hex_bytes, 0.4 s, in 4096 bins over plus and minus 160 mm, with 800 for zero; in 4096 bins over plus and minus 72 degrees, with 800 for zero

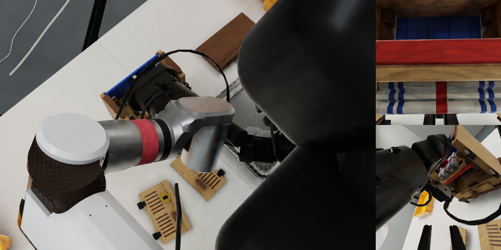R 67 681 222, -95 23 22, 31 83 46, 20. L -107 675 345, -53 60 59, -75 -1 -67, 8. Camera 884, 0 94 34, 100 0 0

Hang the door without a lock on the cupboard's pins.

9369727FA88C76D76985C8127FD7EB8048137FB884
